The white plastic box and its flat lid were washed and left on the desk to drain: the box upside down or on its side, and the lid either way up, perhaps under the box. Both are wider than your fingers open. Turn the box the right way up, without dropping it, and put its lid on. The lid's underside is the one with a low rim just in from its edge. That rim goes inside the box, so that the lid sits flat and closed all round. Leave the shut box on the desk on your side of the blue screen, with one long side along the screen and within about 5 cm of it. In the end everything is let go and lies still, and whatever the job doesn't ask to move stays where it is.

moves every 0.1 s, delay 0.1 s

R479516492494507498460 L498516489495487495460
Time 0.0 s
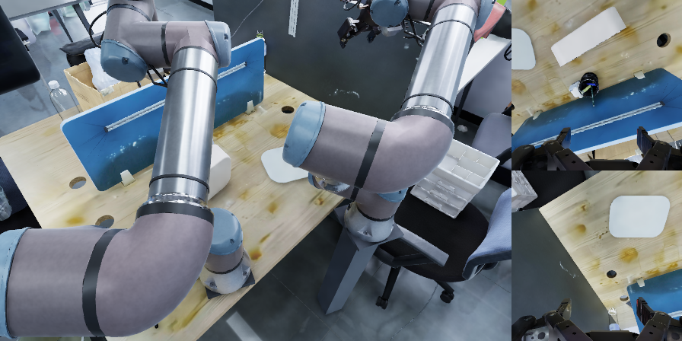C547 R572614485488588546405502470088 L430617438486589544405501468088

R457532484489515496460 L495531477490473490460
R437548477484522494460 L493546467485460486460
R424557472481526492490 L491556460482452483490
R418562470479529491460 L491561456480447482460
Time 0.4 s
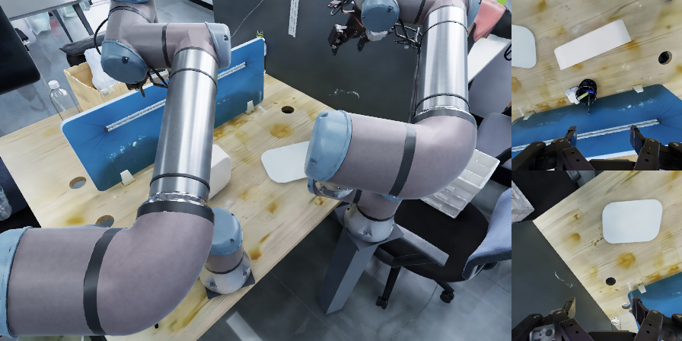C547 R564621482494592539402502480071 L430623434486592535412505452066

R414564468479530490460 L491564454479445481460
R412565467478530490460 L491565453478444481460
R411565466478530490460 L492565452478444481460
R411565466478530490460 L492564452478444481464
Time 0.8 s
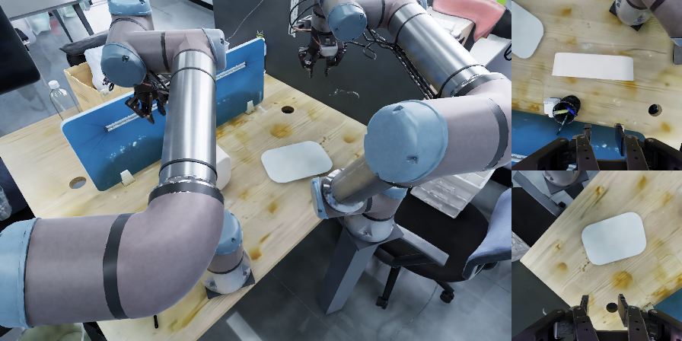C547 R544636475507597521400507503037 L427638424490599513443505418028

R411565465478530490470 L493564452478444481480
R411566465478530489484 L493564453479444480491
R411566465478530489492 L493564453479444480493
R410566465477531490495 L493564454479444480500
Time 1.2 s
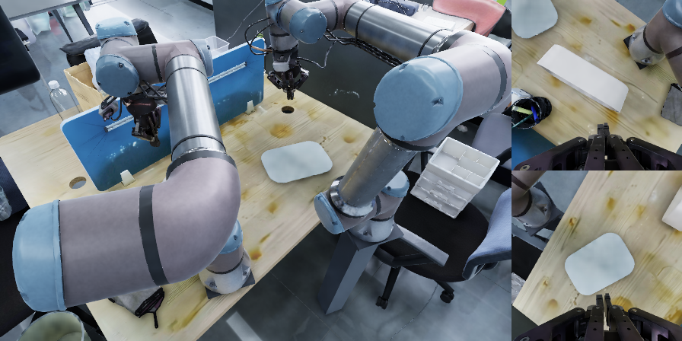C547 R523652467518598499405517526003 L425653412505600494486494401001

R410566465477531490500 L493563454479444480500
R410566465477531490500 L493563454478444480500
R409566465477531490500 L494563455478444480500
R409566465477531490500 L494563455478443480500
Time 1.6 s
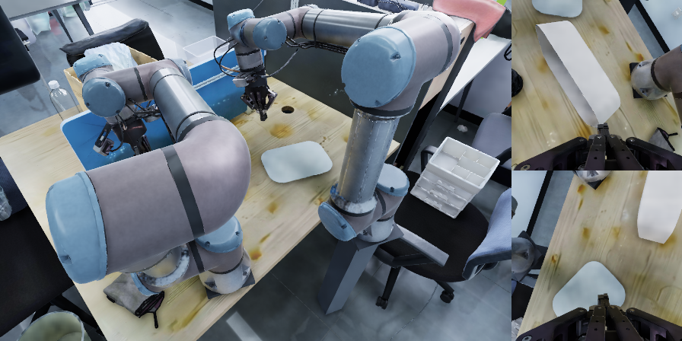C547 R501668459522594475416531544000 L424669401527595484529476408000

R409566465477531491500 L494563456479443480500
R431550473482523493500 L495548466484457485500
R453534481488516495500 L497533477489471490500
R473519489493509497500 L498519487494483494500
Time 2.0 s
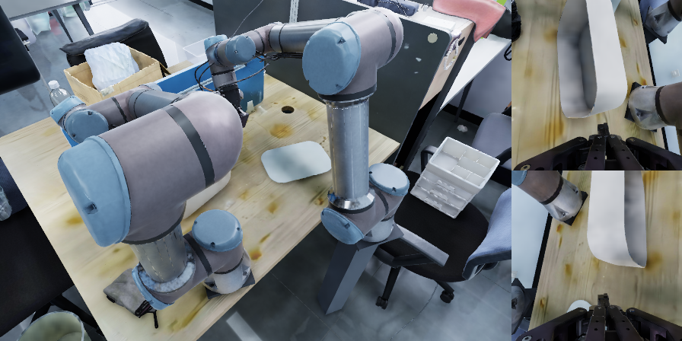C547 R481683451520586453431546556000 L422683391548586485560455434000

R486509495497504498500 L499509493497492497500
R493504498 L500504497498496498500
R497502499 L500502498
hold
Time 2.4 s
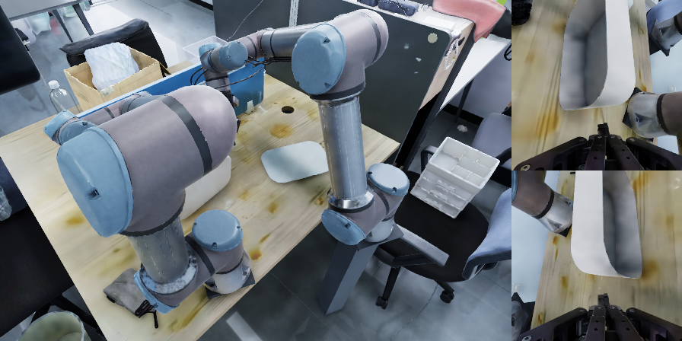C547 R476686449519584449435550557000 L422686389553584487565450442000

hold
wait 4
R499505499 L501505503
R498510497 L502510504
R496514496 L503514505
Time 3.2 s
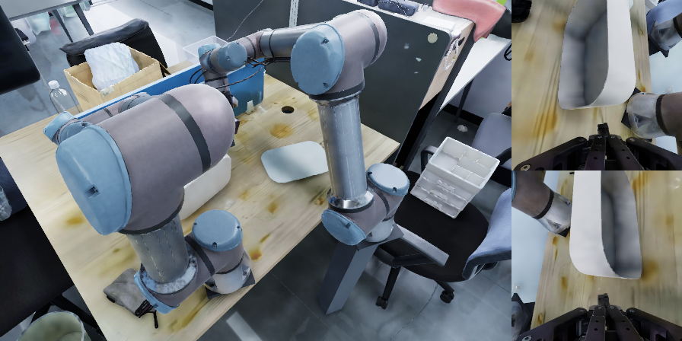C547 R475687449519584449435550557000 L422687389554583487565449443000

R496517495 L504518504
R495518495 L504518504
R496515495 L503515503
R496514495 L504514503
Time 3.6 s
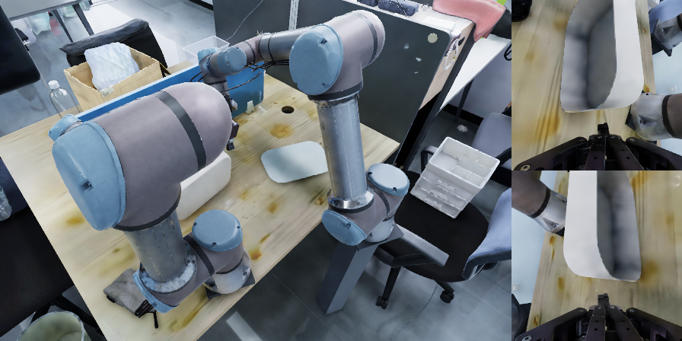C547 R474690448519584449435550557000 L423690390553584487565450443000

R496513495 L504512503
R496512495 L504512503
R496512495 L504511503
R496511496 L503511502
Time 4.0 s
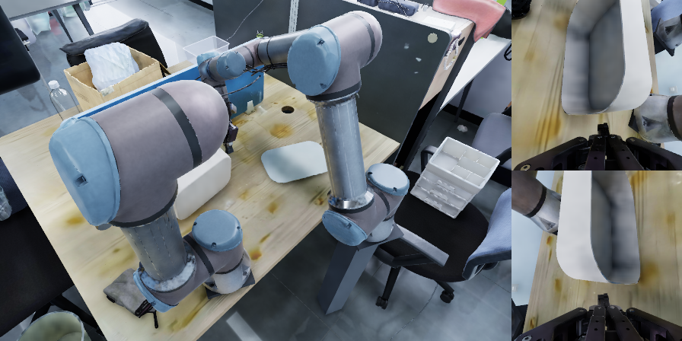C547 R474693447519584449435550557000 L423693391553584487565450443000

R497510496 L503510502
R497510496 L503509502
R497509497 L503508502
R498508497 L503507502
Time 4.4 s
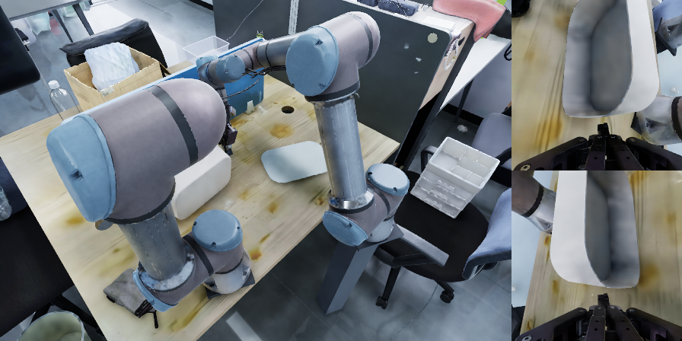C547 R473695446519584449435550557000 L424695391553584487565450443000

R497507497 L503506502
R497506497 L503506502
R497505496 L503505502
R497505496 L503505502
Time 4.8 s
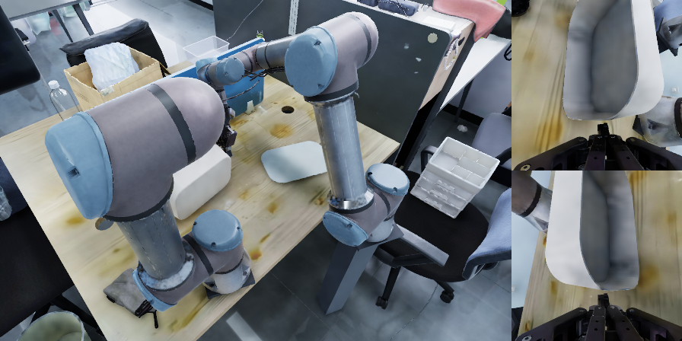C547 R472697446519584449435550557000 L424697392553584487565450443000

R498504496 L503504502
R498504497 L503504501
R498504497 L503504501
R498504497 L503504501
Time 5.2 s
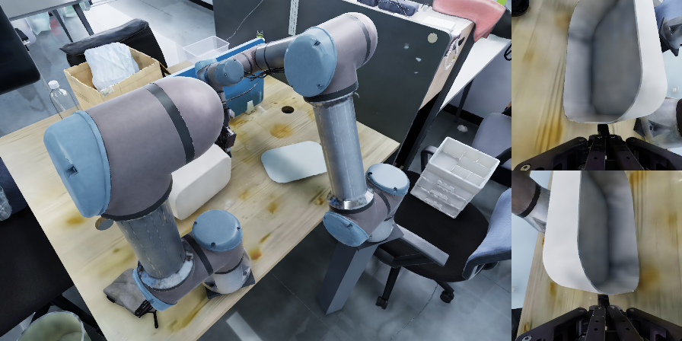C547 R472697445519584449435550557000 L425698392553584487565450443000

R498504497 L502504502
R498504497 L502503501
R498503497 L502502502
R497503497 L503502502
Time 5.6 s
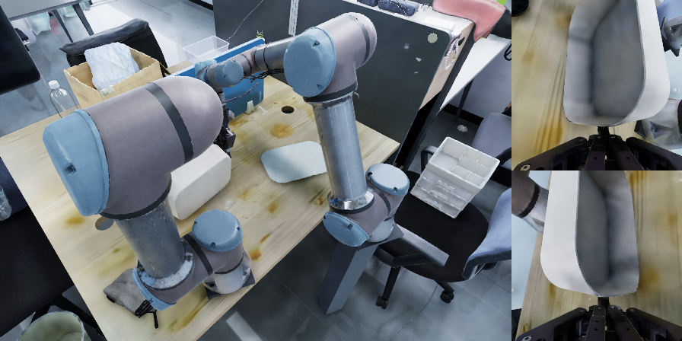C547 R471698445519584449435550557000 L425698393553584487565450443000

R497503496 L503502502
R497503496 L503502502
R498502497 L502502501
R498502498 L502501501
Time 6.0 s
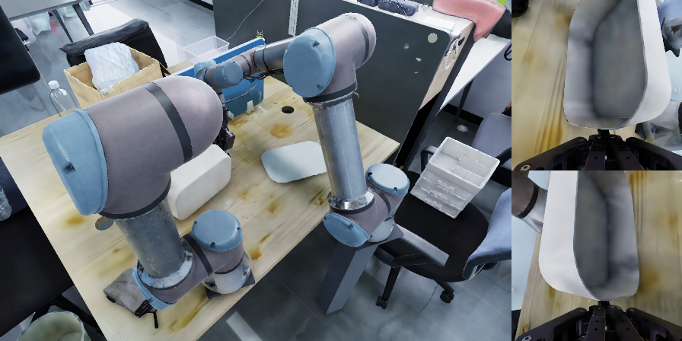C547 R471698444519584449435550557000 L426698393553584487565450443000

R499501498
R499501498
R499501498
R499501498
R499501498
R499501498
R504495503500500502500 L506495505502499501500
R509489507501500503500 L511489509503499503500
R513487511502500504500 L514487513504499504500
R515487514504500505500 L517488516505500504500
R516489515504500505500 L517490517505500504500
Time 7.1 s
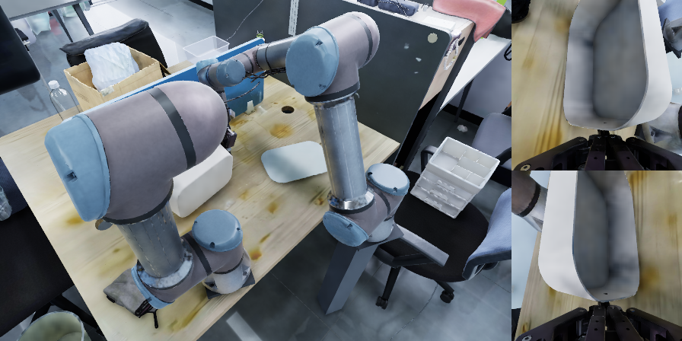C547 R473697445518585450434548558000 L428697395552585488566452442000

R517491516504501505500 L518492517505500504500
R517492516504501504500 L518493517505500504500
R515494514504501504500 L516495515504500504500
R515495514504501504500 L516495515504500504500
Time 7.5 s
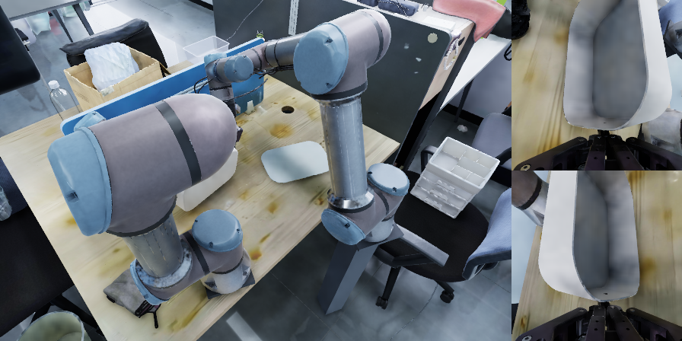C547 R477694449514587453432543560000 L432695399549587492567457440000

R515496514504500504500 L516496516504500504500
R516496515504500504500 L517496517504500504500
R516496515504500505500 L517497517505500504500
R517496516504500505500 L518497518505500504500
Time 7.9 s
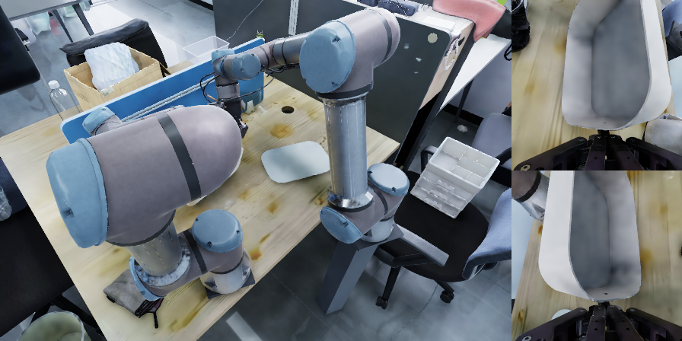C547 R480693453512589456431539561000 L435693403545589494569461439000

R517496516504501505500 L518497518505500504500
R513497512503501504500 L515497514504500503500
R513497513503501504500 L514498515504500503500
R513498513504501504500 L515498515504500504500
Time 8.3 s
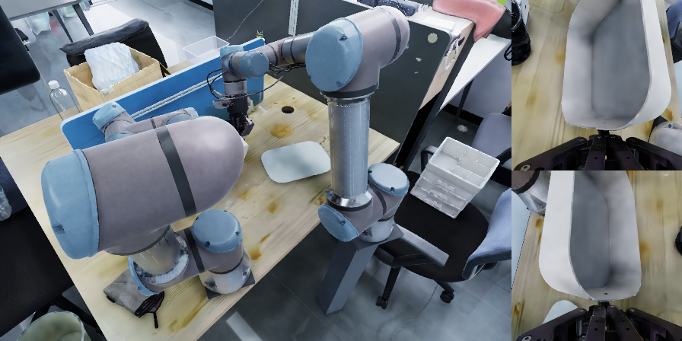C547 R484693457508591459430534563000 L439693407542591497570466437000

R514498514504500504500 L516499517504500504500
R515498515505500505500 L517499518505500505500
R516498516504500505500 L517499518505500505500
R516499516504500505500 L517499519505500505500
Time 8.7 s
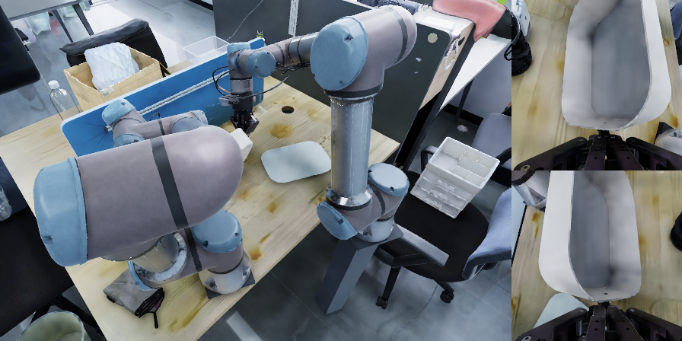C547 R488692461505592462429530564000 L443693411539592500571470436000

R514499514504501505500 L515499516505500504500
R514499514504501505500 L515499516505500504500
R514499515504501505500 L515499517505500504500
R515500516504501505500 L515500518505500504500
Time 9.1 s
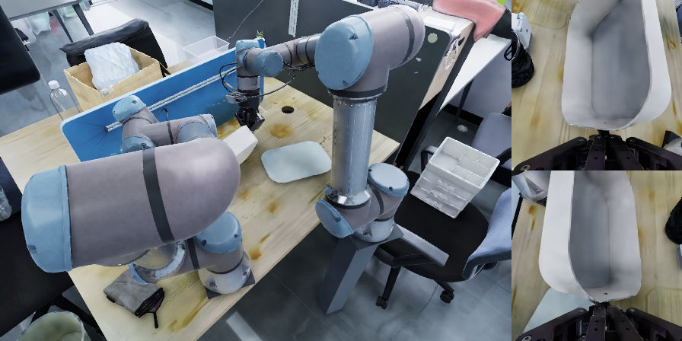C547 R492692464501594466428525565000 L446692415535594504572475435000

R515500517505500505500 L516500519505500505500
R516500517505500505500 L516500519505500505500
R516500517505500506500 L517500519506501505500
R514500515504500505500 L515500517505501505500
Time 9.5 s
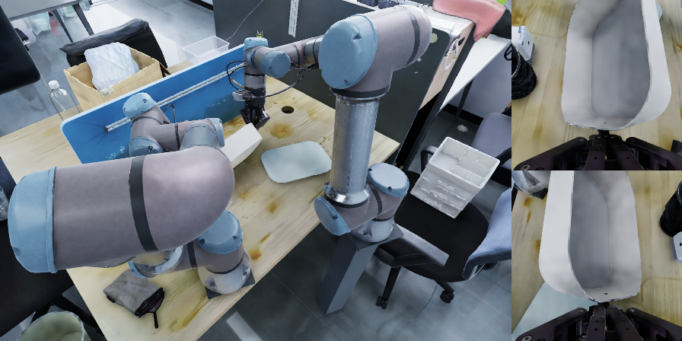C547 R495692469497595470427519566000 L450692419531595507573481434000

R514500515504501505500 L514500517505501505500
R513500515504501505500 L514501517505500505500
R514500516505501506500 L515501518506500505500
R514500517505501506500 L515501519506500505500
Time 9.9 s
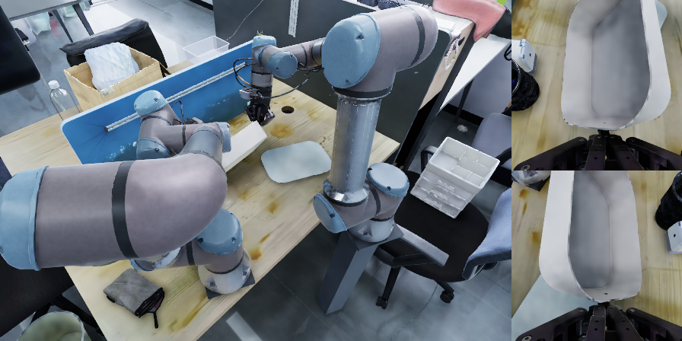C547 R499692473493596473427513567000 L453692423527596511573487433000

R514501518505501506500 L516501520506500505500
R514501518505500506500 L516501520506500505500
R512501515505500505500 L514501518505500505500
R512501515505500506500 L513501518505500505500
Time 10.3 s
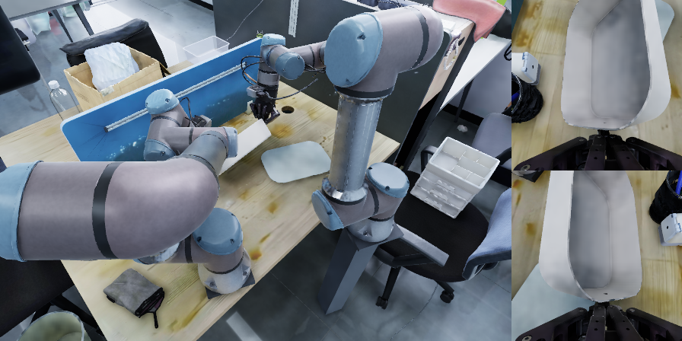C547 R503692477488597478427507568000 L457693428523596515573493432000

R512501516505500506500 L513501518506500505500
R513501517505501506500 L514501519506500505500
R513501518505501507500 L514501520506501506500
R513501518505501507500 L514501521506501506500
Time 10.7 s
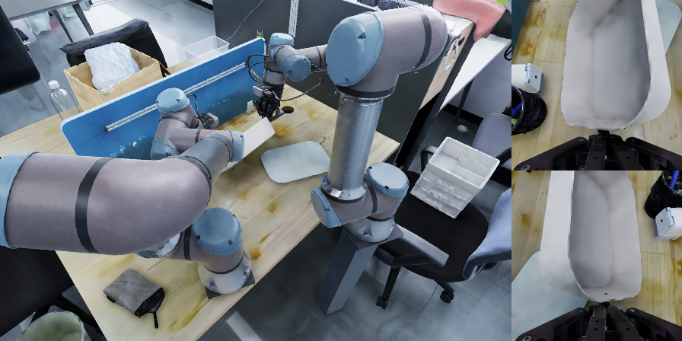C547 R506692481484597482427501568000 L460693432519596519573500432000

R513501518506501507500 L514501521506501506500
R512501516505500506500 L513501518506500505500
R511502516505500506500 L512502519506500505500
R511502516505500506500 L512502519506500505500
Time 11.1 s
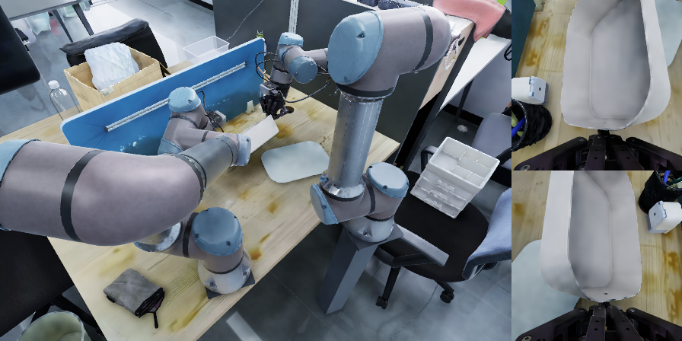C547 R509692486479597487427493568000 L463693437514596524573507431000

R511502517506500506500 L512502520506500506500
R511502518506501507500 L513502521506500506500
R512502519506501507500 L513502521507500506500
R512503519506501507500 L513503522507500507500
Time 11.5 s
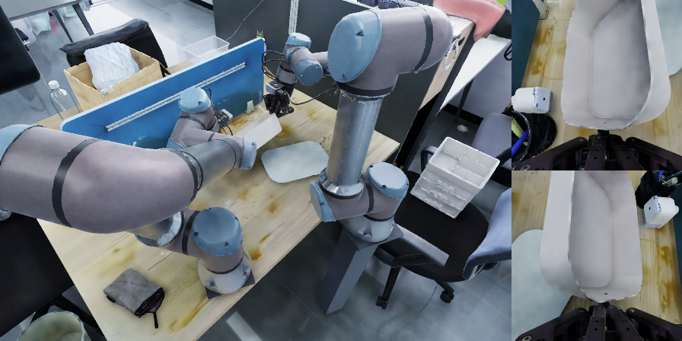C547 R512693490474596492428487568000 L465694442509595528572513432000

R510502516505501506500 L511502519506501506500
R509503517505500507500 L510503519506501506500
R509503517506500507500 L510503519506501506500
R509503519506500507500 L510503521507500506500
